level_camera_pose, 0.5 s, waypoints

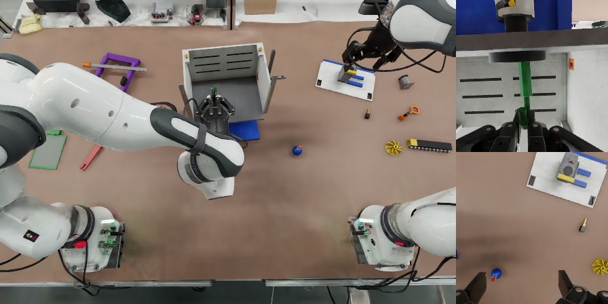R 410 602 497, 0 100 0, 100 0 2, 85. L -53 665 459, -10 -2 100, -100 -2 -10, 8. Camera 935, -1 94 35, 100 1 0
R602651374500600500600500502085 L487666365490498600400498490008

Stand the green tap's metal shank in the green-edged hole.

L487668365490500599401498490000
